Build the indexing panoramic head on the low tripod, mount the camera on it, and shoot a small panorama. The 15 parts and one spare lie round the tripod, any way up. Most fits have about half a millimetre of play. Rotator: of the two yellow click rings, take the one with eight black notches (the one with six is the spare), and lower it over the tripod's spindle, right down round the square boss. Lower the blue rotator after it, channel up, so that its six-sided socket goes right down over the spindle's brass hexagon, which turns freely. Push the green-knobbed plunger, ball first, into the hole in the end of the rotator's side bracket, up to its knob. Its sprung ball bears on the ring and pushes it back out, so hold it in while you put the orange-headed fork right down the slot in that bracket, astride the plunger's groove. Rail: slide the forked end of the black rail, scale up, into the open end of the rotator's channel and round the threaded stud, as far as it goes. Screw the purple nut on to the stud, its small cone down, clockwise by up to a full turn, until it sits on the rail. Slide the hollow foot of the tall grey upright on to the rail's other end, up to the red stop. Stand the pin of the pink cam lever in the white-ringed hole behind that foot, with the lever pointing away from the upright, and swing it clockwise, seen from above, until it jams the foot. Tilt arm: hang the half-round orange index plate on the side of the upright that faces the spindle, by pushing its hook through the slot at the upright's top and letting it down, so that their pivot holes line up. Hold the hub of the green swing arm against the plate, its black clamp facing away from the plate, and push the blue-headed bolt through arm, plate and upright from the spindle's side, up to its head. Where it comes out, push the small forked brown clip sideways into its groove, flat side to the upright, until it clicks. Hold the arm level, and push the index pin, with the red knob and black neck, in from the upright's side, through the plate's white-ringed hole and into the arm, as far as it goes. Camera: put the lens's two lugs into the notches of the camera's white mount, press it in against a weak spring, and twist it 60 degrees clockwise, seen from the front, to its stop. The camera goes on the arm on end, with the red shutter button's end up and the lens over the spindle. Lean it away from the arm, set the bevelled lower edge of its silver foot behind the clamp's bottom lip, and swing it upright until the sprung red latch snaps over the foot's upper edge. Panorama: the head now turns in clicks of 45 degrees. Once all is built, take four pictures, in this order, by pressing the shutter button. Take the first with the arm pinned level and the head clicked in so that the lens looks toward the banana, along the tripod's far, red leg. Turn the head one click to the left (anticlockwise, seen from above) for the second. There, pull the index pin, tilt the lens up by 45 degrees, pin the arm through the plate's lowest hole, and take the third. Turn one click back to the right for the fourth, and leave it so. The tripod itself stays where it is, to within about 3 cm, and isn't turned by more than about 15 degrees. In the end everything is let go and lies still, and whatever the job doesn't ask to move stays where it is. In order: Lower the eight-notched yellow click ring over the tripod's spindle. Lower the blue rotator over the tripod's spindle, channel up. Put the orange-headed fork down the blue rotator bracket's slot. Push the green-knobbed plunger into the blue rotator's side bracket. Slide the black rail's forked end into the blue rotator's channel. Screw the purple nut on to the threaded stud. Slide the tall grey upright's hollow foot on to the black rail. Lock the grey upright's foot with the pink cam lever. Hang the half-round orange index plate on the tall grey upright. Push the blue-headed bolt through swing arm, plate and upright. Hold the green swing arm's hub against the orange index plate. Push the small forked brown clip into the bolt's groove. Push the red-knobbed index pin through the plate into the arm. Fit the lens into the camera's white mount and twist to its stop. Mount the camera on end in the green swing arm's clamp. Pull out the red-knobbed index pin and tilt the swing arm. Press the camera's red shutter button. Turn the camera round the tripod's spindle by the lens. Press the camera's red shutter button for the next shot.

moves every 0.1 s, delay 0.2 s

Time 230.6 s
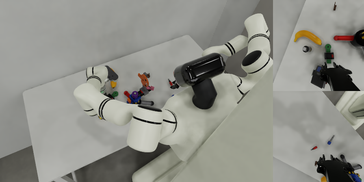C556 R554737416465591521455504411029e626636414 L453749400498598518570515431033e459648337

R502508489494517496500e489524497
R503509491495517495500e488525496
R505514488494517495500
R503514490496515496500
R501509494498509498500
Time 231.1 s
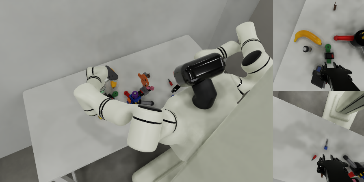C556 R556741411479596520429499430029e620645414 L453749400498598518570515431033e459648337

R498507497499503499500
R499508501
R500509500
R500509500
R500508500499501500500
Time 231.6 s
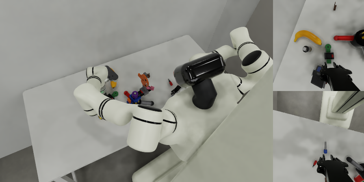C556 R556746409485597519421500438029e616651413 L453749400498598518570515431033e459648337

R499508500
R499506500e502509495
R500504499e502507495
R501502499
hold
